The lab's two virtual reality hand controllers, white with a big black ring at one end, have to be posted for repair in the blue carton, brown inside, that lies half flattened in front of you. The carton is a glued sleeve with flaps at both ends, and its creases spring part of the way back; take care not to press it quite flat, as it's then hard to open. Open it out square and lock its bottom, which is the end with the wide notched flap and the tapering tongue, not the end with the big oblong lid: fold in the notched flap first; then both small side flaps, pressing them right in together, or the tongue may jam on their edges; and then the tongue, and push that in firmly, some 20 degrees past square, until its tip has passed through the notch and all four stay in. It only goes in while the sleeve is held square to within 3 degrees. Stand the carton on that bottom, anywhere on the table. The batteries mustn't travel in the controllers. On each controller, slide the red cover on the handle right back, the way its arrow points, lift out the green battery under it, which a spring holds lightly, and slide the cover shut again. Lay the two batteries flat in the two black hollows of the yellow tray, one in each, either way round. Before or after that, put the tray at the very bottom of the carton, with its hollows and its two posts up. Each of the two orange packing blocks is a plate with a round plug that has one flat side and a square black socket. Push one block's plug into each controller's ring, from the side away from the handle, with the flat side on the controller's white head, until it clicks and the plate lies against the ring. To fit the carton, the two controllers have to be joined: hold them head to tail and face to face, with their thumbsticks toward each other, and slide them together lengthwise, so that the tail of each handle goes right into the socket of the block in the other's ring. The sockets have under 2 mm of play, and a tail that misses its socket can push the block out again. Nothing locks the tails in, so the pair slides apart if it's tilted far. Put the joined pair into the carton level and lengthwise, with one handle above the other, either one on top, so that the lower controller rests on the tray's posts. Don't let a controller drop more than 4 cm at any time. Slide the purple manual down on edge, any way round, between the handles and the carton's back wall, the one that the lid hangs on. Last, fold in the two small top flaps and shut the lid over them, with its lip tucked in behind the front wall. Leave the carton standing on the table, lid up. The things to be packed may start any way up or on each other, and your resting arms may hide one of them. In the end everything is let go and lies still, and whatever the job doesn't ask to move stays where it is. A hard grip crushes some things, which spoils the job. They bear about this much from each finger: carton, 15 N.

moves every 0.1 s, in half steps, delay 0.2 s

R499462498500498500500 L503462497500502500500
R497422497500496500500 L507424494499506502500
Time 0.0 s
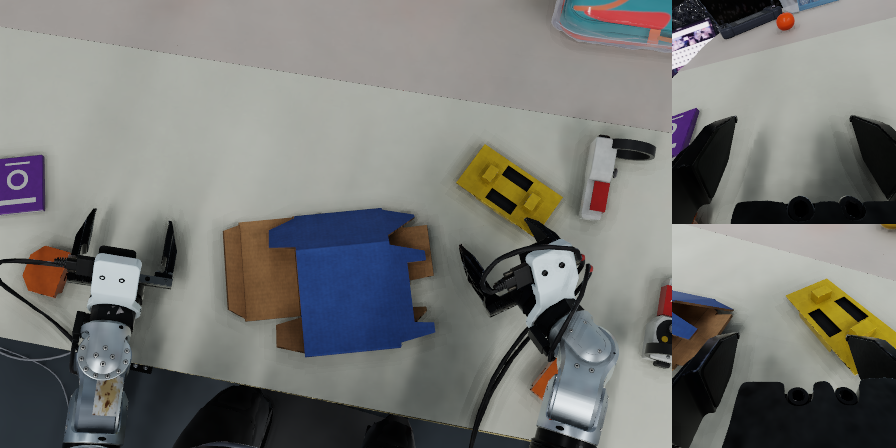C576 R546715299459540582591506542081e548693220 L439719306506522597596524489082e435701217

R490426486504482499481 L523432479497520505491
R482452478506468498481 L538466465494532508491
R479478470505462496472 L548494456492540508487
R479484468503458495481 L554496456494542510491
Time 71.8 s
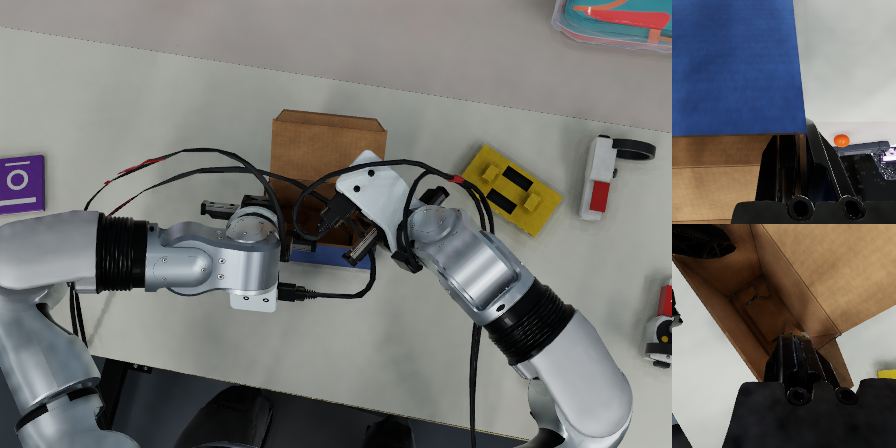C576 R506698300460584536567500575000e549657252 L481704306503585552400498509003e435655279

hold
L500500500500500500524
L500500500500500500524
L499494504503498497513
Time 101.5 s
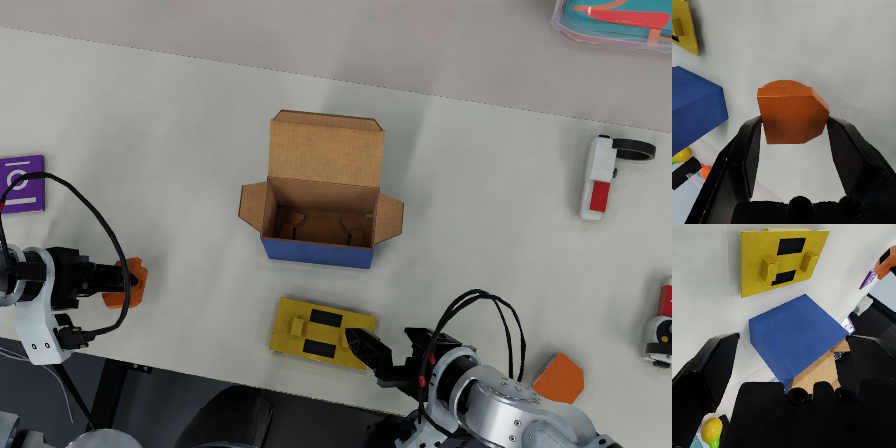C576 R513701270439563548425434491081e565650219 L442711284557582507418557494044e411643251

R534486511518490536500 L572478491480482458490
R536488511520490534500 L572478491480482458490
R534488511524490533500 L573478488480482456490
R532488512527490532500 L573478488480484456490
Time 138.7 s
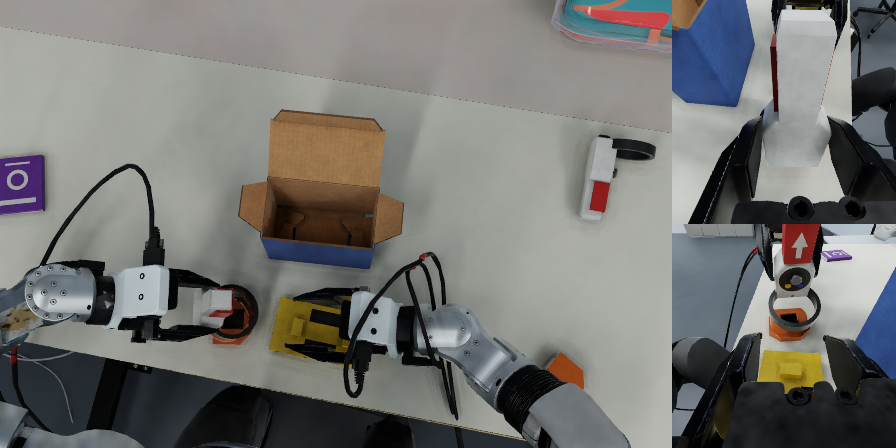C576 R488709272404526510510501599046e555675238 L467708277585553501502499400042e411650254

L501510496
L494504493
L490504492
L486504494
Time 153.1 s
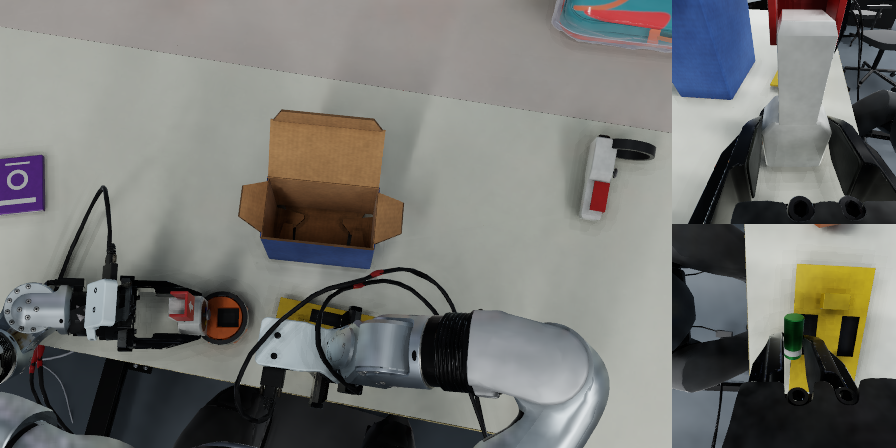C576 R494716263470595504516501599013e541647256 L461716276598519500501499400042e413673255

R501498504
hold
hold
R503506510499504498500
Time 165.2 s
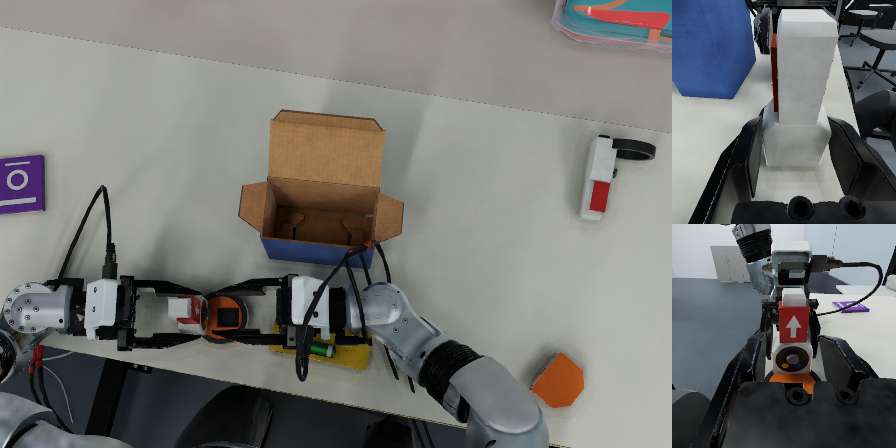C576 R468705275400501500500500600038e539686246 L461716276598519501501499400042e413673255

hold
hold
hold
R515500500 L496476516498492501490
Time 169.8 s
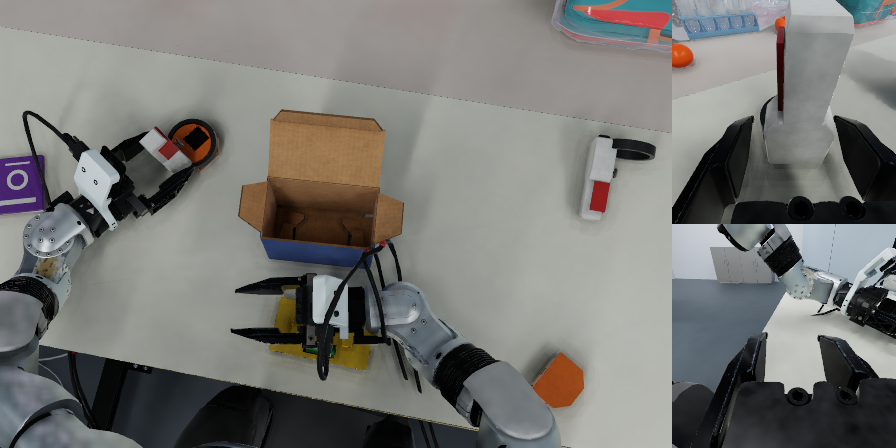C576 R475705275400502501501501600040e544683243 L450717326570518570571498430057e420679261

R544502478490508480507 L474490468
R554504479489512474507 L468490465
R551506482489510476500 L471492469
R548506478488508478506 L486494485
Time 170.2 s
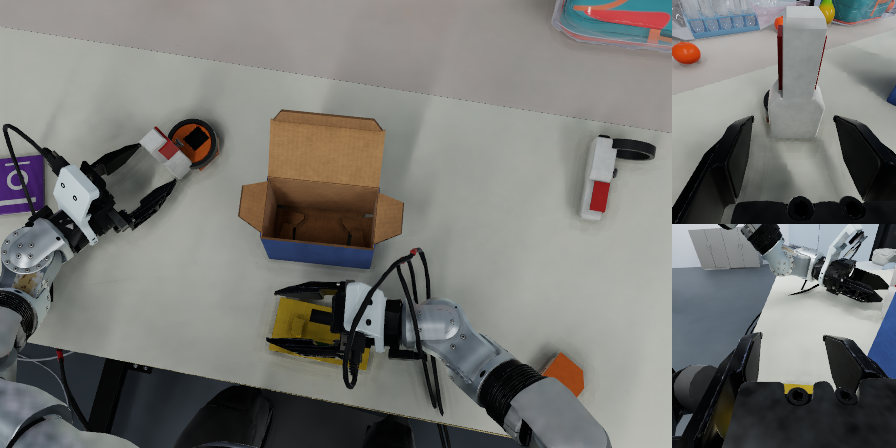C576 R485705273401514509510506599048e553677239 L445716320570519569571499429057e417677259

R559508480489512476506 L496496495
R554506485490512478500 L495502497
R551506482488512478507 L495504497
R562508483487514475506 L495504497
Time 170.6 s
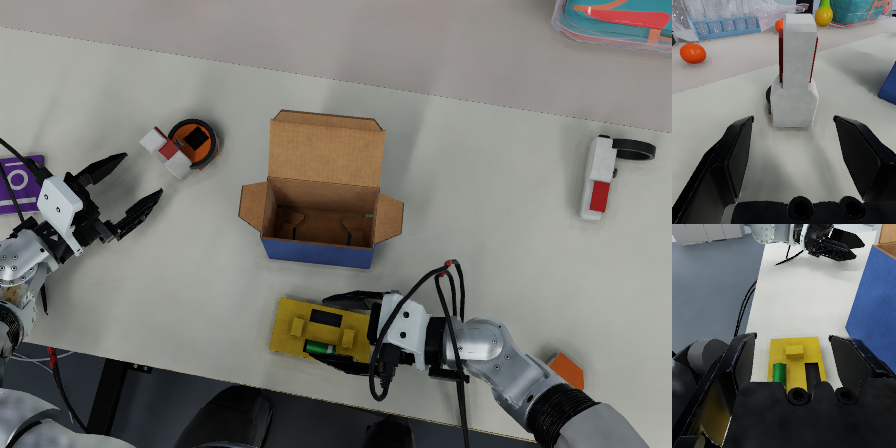C576 R497706270406530516519510598055e561668233 L442714318570517569570499429057e415676257

R556508487490512478500 L495504497
R554508485488512478507 L497504497
R566508484487516475507
R560508485490514478500
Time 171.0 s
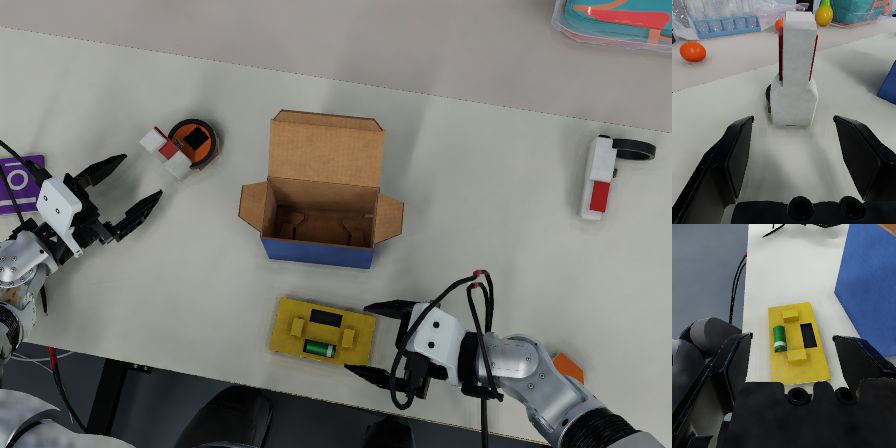C576 R507706268412543521529512595062e564660227 L442715318570518569571498429057e414676257

R557510482488512478506
R567510481487514475506
R560508485488514478500
R560510484488514478507
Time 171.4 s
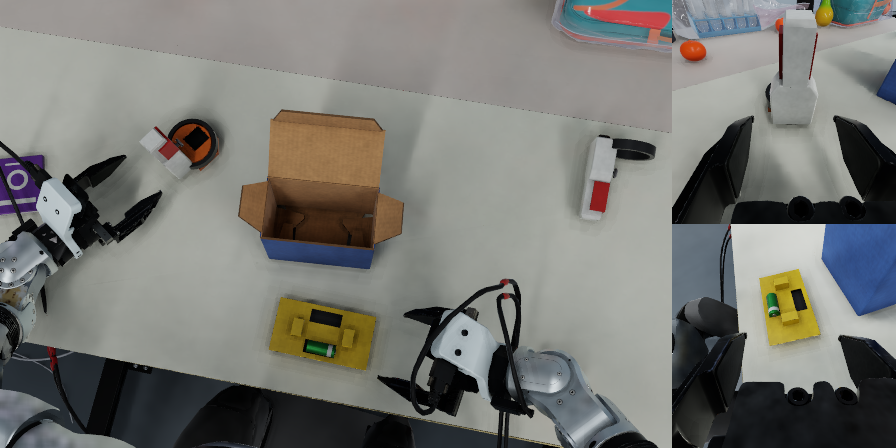C576 R519707265423559526540513591073e565653220 L442715317570518569571498429057e414676257

R569510481487516475507
R564510484487514477500
R566512482487512475500
R575512479486514473500 Le495504491
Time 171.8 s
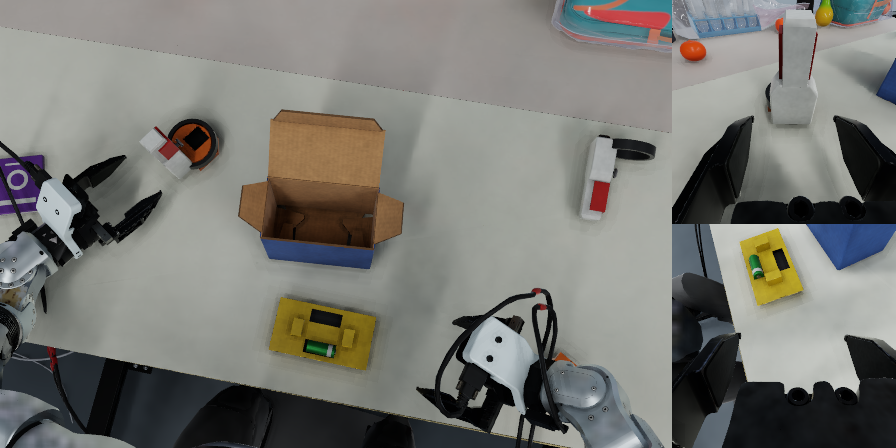C576 R528707263432568528549513586079e565648216 L442715317570518569571498429057e414676256

R570510483489514474500 Le495504491
R570512483487516475500 L504498501
R580512482486518471500 L507498502
R572510484489516474500 L504502501
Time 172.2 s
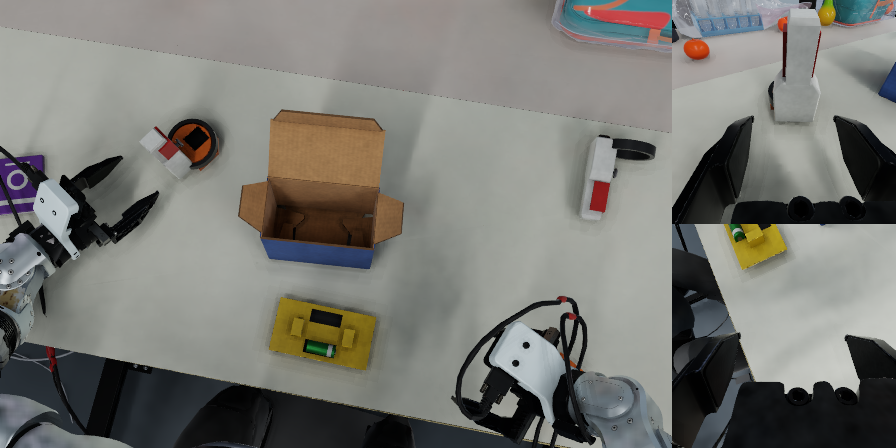C576 R538708260444578527556512582080e564644212 L441715317569518570572498430057e414676255

R572510482489514474500
R572508484489514474500
R574508484489514474500
R553506490493510481500
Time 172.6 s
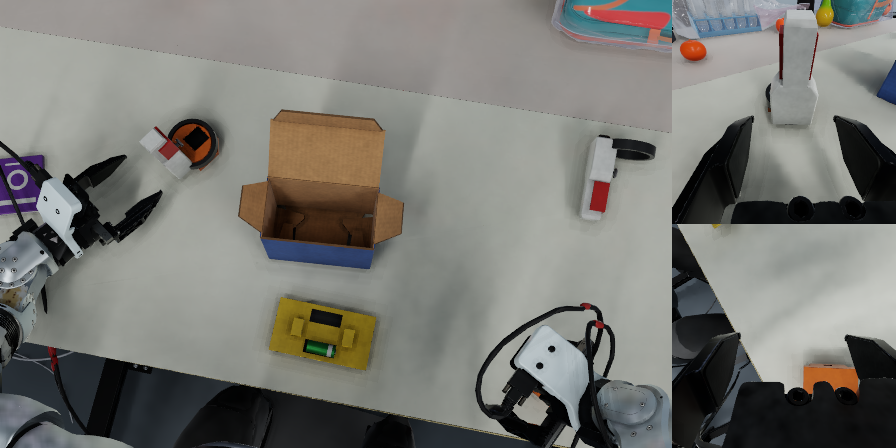C576 R550709257459587526565509575080e563642210 L442715318570517570571497430057e414676256

R547504491495510483500
R545502492495510483500
R546502494495510483500
R542502495496508485500
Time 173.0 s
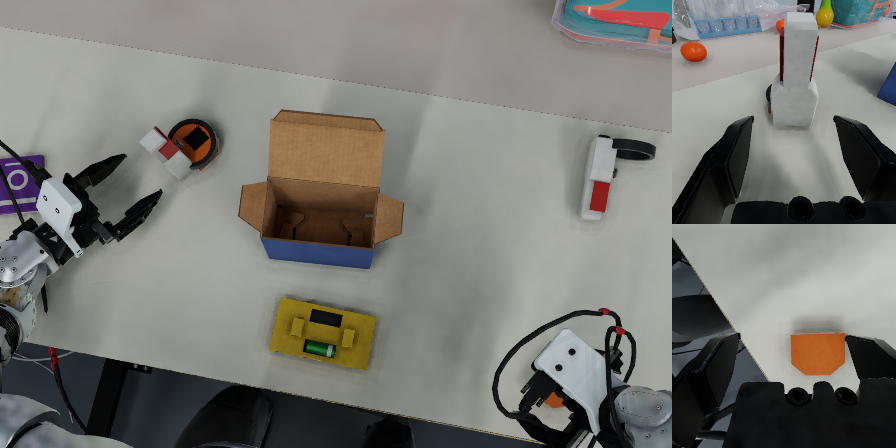C576 R555709255466591524569507572080e563642209 L442715318570517570571497430057e414676256

R538500496496506487500
R536500496497506488500
R534500495497506488500
R534500495497506488500
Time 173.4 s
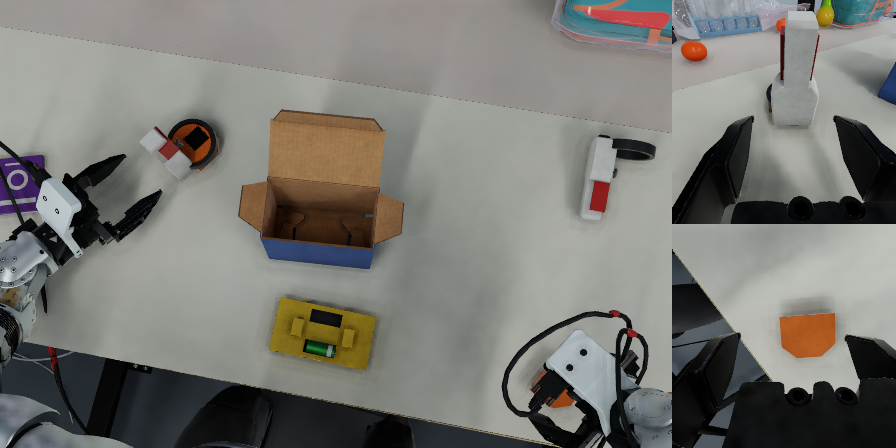C576 R560710254472593522572505570080e563642209 L442715318570517570571497430057e414677256

R532500495497506488500
R526500497499504490500
R520500499500504492500
R518500499500502494500
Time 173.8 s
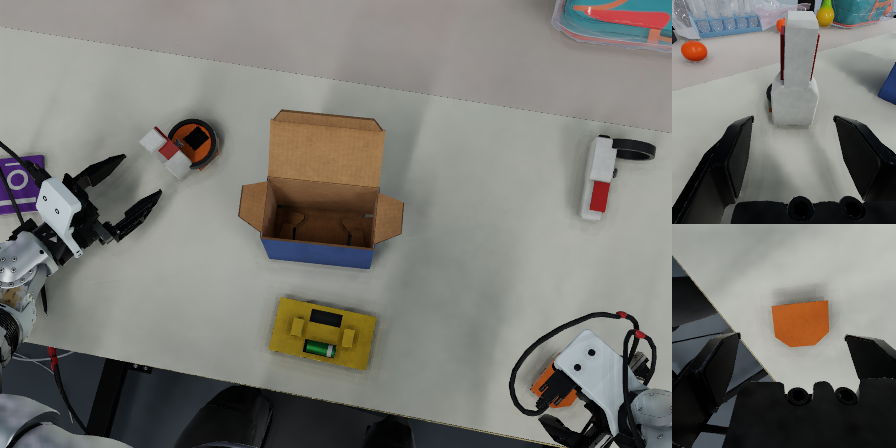C576 R562710254476595521573504568080e563642209 L442715318569517570571497430057e414677256

R516500498
R514498498
R516500498501504496500
R514500498
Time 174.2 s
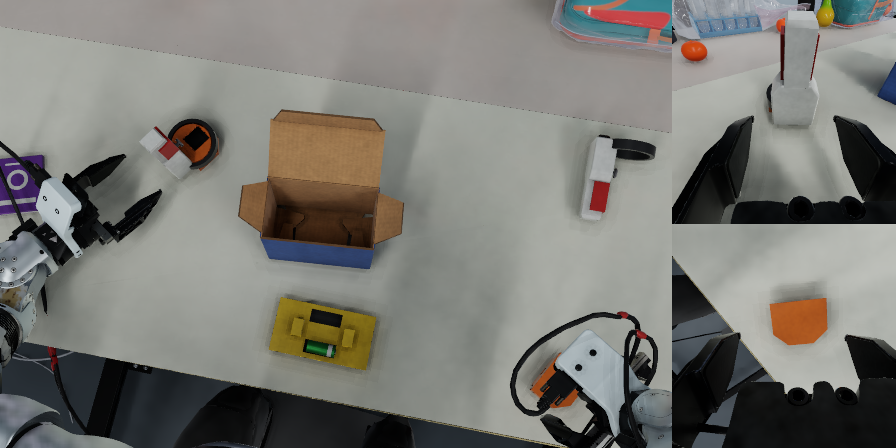C576 R563710253476595521573503568080e563642208 L442715318569517570571497430057e414677256

R508500500
R503500497
hold
hold
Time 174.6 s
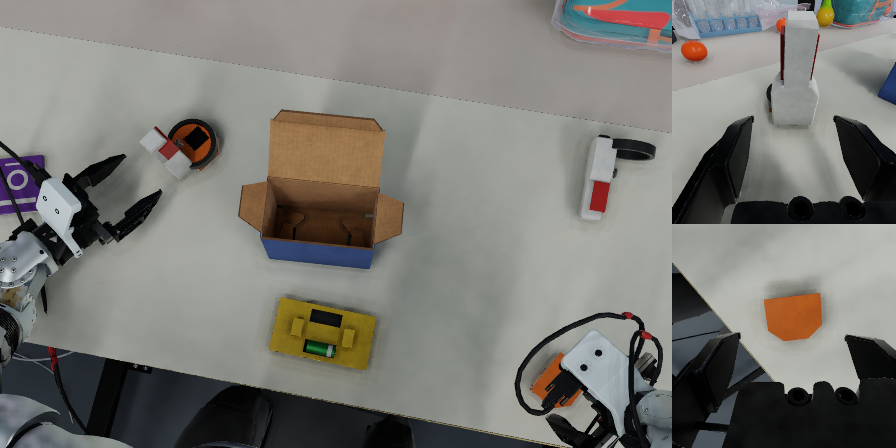C576 R564710254478595522574501567080e563642208 L442715318569517570571497430057e414677256

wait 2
R496522507498490501500
R495536512498484501500
R496540516499482498500
R501522510501490498500
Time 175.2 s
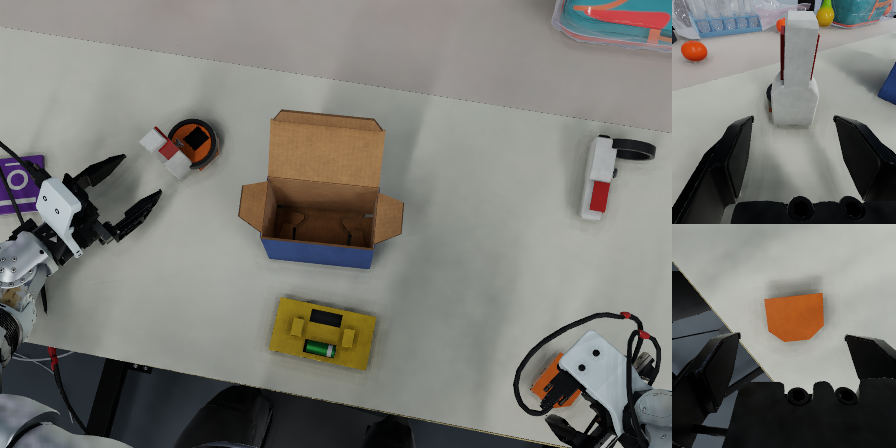C576 R564712254477595520572502569080e563642209 L442715318569517570571497430057e414677256

R498518509502494499500
R498518507
R494522508502496499500
R496516507
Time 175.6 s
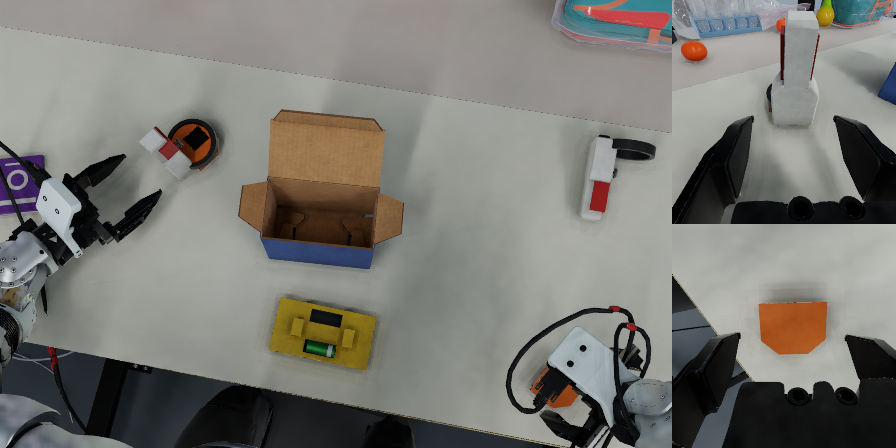C576 R564716255477595519568502574080e564645213 L442715318569517570571497430057e414677256

R495514505
R497514505
R495516505
R495516505
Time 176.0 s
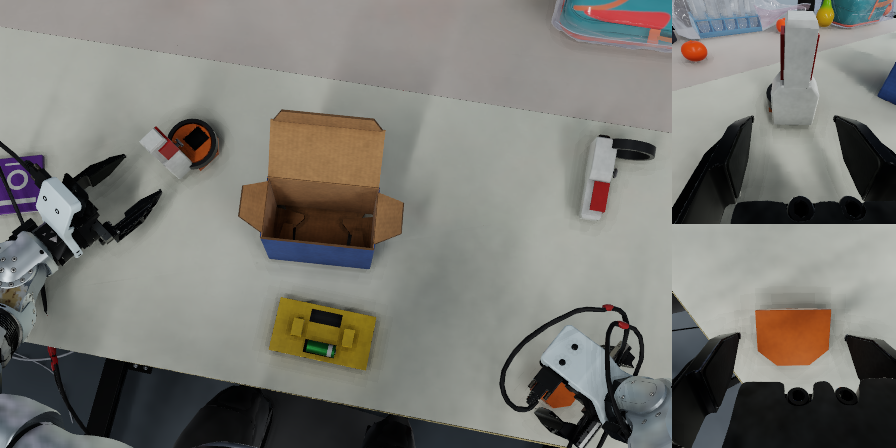C576 R563720256477595519567501574080e565647215 L442715318569517570571497430057e414677256

R497510503
R499504502
R499500502501498502464
R499500502501498502464
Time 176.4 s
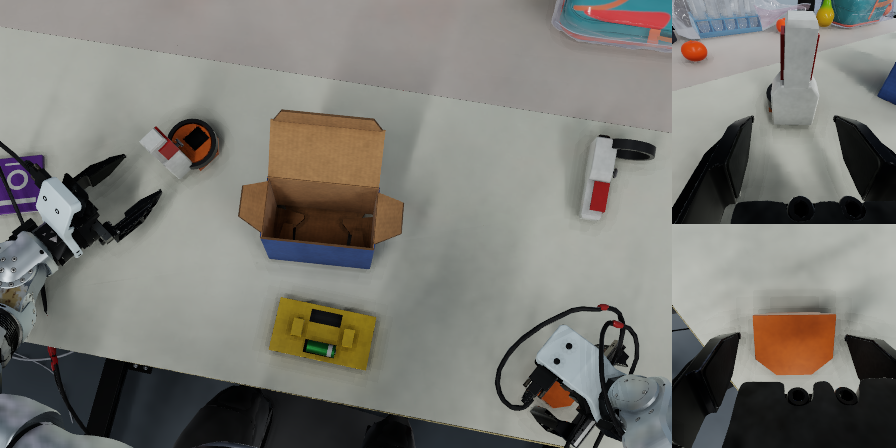C576 R563722257477595519567501575080e565648216 L442715318569517570571497430057e414677256

R496500501501498502478
R496502501498500501490
R496502501498500501490
R496500501500500500490
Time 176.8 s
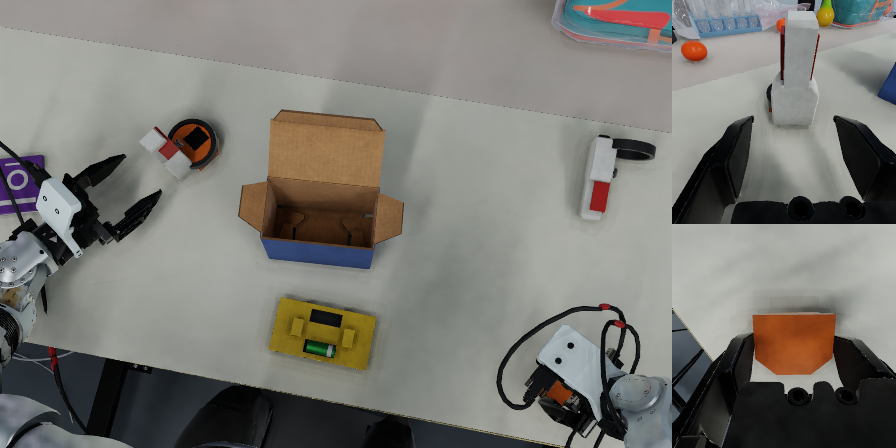C576 R563722257477595520566501575055e565648216 L442715318569517570571497430057e414677256

hold
hold
hold
hold
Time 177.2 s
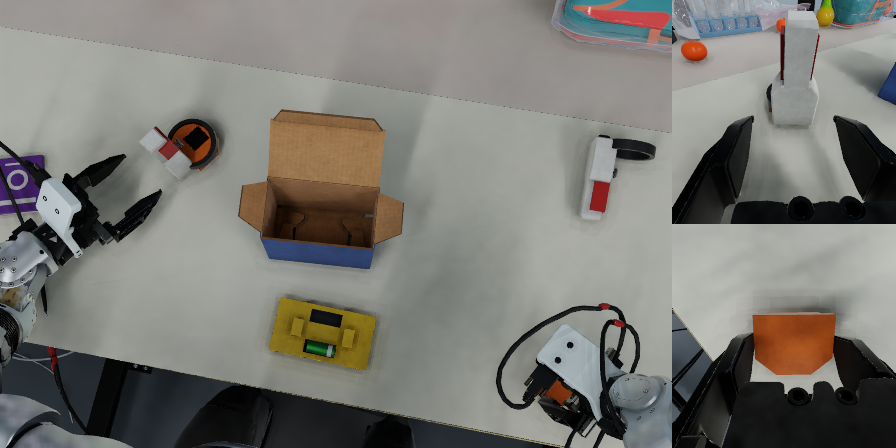C576 R563722257477595519567501575055e565648216 L442715318569517570571497430057e414676255

R484476511500498508490 L519490480505512503500
R468452521500498515490 L539482460512524505500
R473454522501500512490 L539482460512524505500
R460472528503502520490 L539484462514524505500
R443486532504502528490 L541484460514526505500
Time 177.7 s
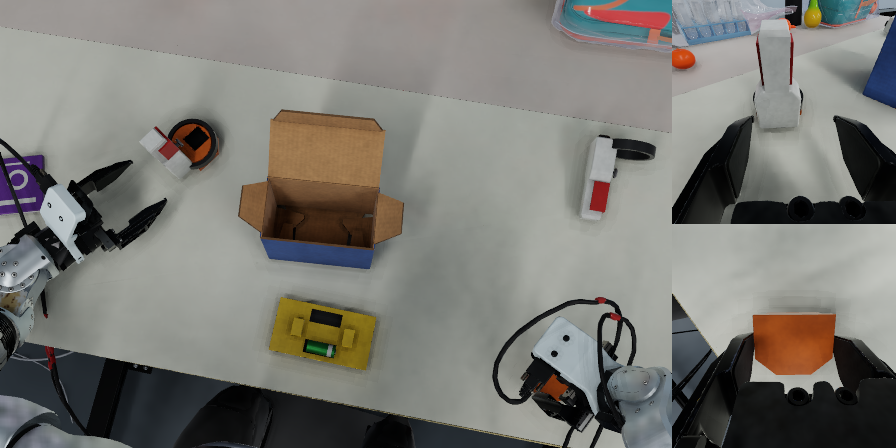C576 R559717259472594518565504576055e565647217 L446713313575516564564502424057e413675255

R438488540504502530490 L540484458514526505500
R436486538504504530490 L542482455514528506506
R432484538505506534490 L546480450514530506506
R443484532506506528490 L542482455512528505500
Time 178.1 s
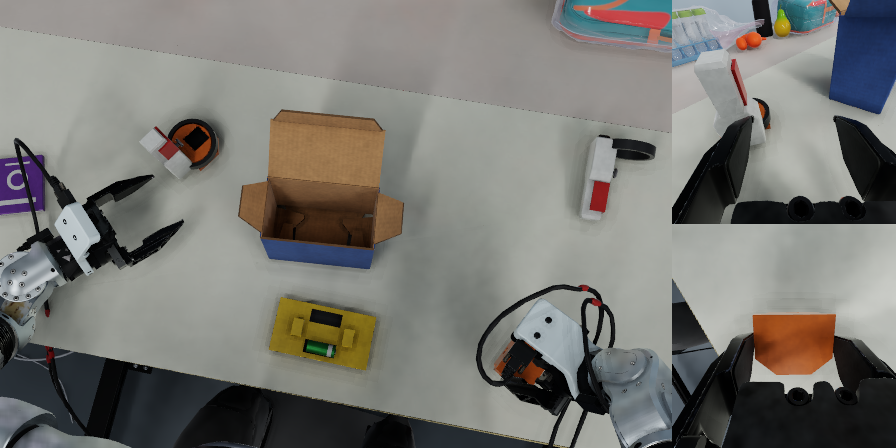C576 R548716263457588518563516576055e565649220 L452710307583513554553511416060e412674255

R438482532505506532490 L545482452514530505500
R431482529503506534490 L548478449516532506500
R445484526504506530490 L540480458514526505500
R445480526502508531490 L545480454514528505500
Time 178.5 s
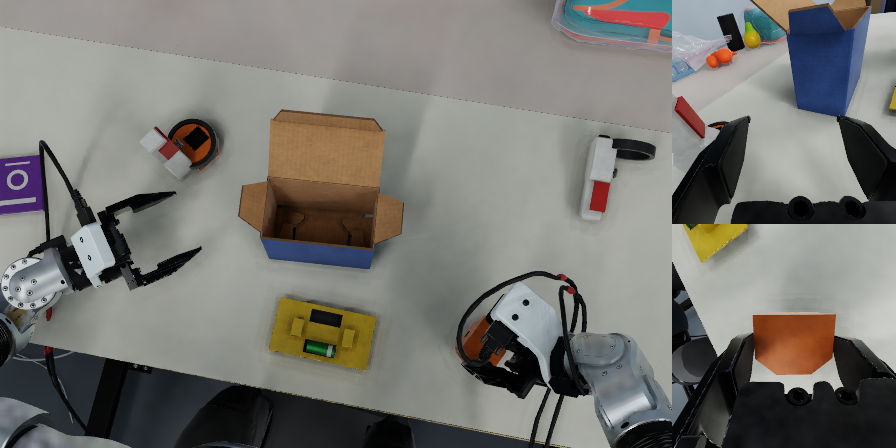C576 R537715267441579519561528574055e565651223 L460707300591513540537520409063e412671255

R435476526502510537490 L552478448516532504500
R450478522504508528490 L540482458511526503500
R451474520502510531490 L542480455513528503500
R441470518501510535490 L547476452516530504500
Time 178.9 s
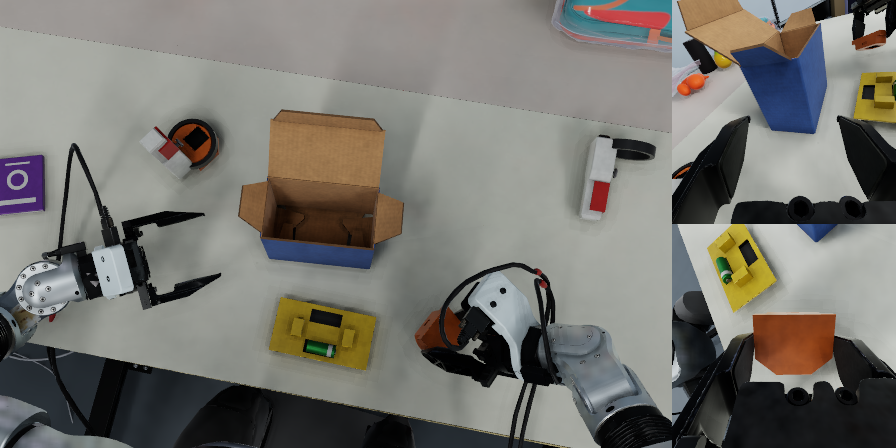C576 R528714270430569521559538572055e564654226 L466704293595513527523528407063e411669255

R453474517502508529490 L539480460514526505500
R453470517502510529490 L540480458514526505500
R447468517499512535490 L547476452516530504500
R456472514500510529490 L539480460513524503500
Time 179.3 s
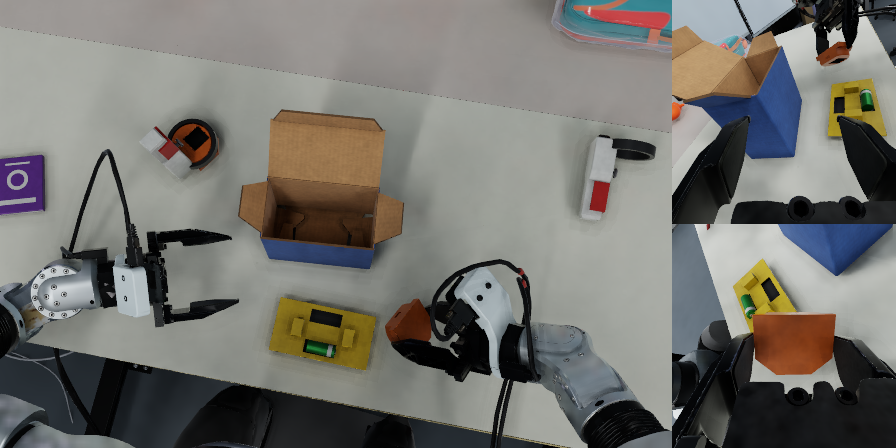C576 R519711272421556524555549568055e564657228 L473701286598515512506536407063e411666256

R461470515500512529490 L540480458514526505500
R458466514499514534490 L547478452516530504500
R464470512500510529490 L538480458513526503500e501498502
R466468511500512529490 L520490476504514501500
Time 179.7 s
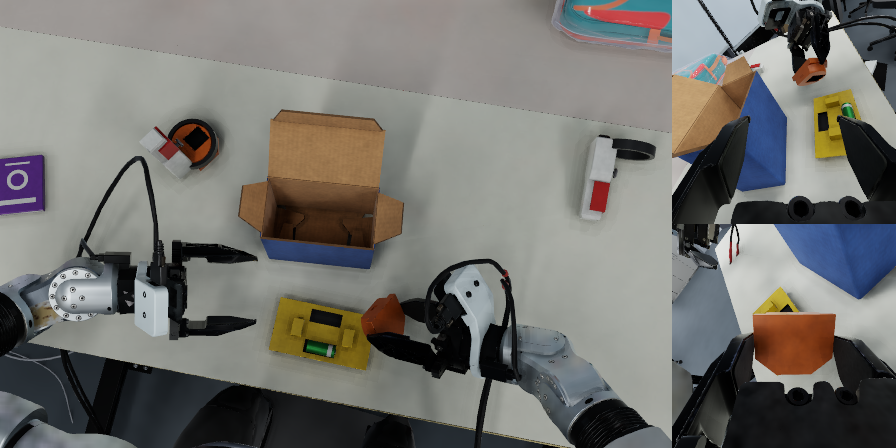C576 R511708272413541528549561562055e564660228 L481698278598517497489545411063e411664257

R462464513499514534490 L508492492
R470470510499512527490 L505492496
R474468511500512529490 L505492496
R475468509498514530490 L505492496
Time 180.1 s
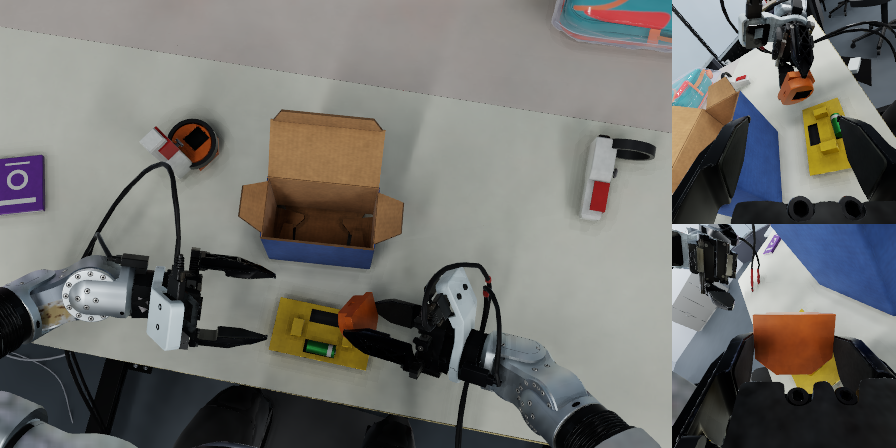C576 R505705273410529532543569558055e563663228 L482697276598520492483546413063e412664257

R475470509497512528490 L505492496
R480470510499512525490 L504494499
R483474507499512525490 L502496501
R485474504497512526490
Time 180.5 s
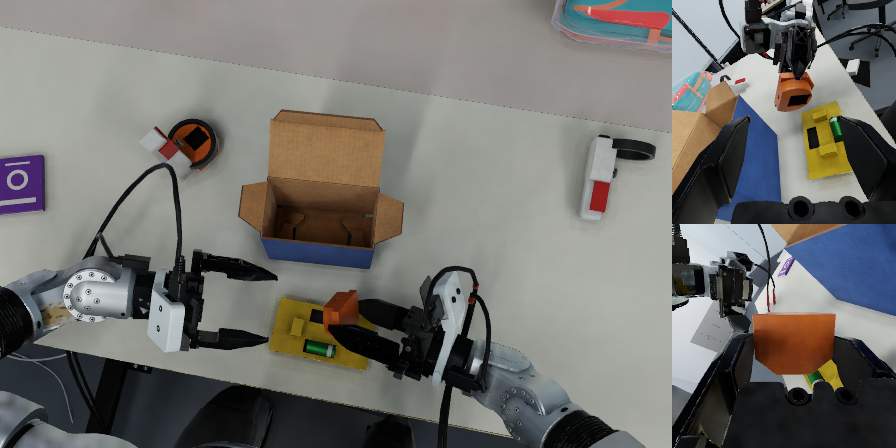C576 R501702274409515539535578552055e563667228 L483697275598518491483546413063e412664257

R489476505499508519490
R488478503499508519490e498524484
R488480501496510524490e496532478
R485478500497512526490
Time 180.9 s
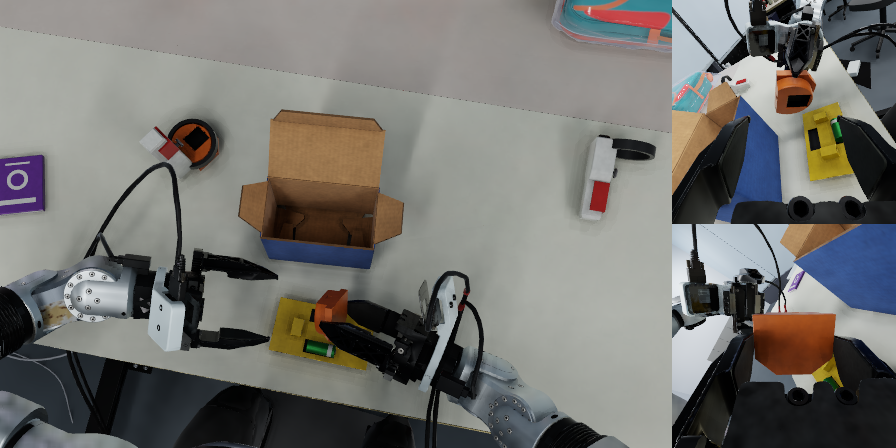C576 R499700273410505544528583548055e562670226 L483696275598518491483546413063e412664257

R490476503501508518490
R495480504503506510490
R499486504504502505490
R499488502
